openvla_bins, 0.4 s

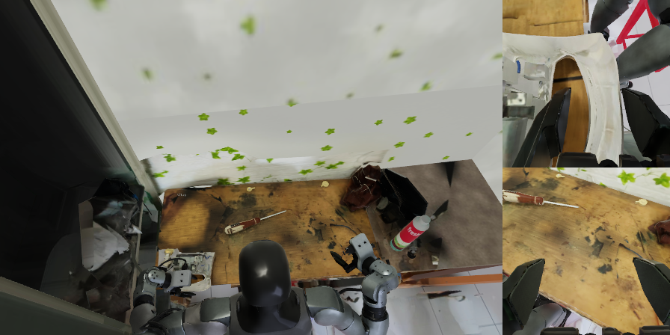R 298 255 980, -41 -26 87, 87 -41 29, 82. L -201 415 1061, 70 40 59, -1 83 -56, 47. Camera 1145, -1 -56 -83

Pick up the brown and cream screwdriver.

128 128 128 128 128 128 255 129 120 118 128 127 127 149
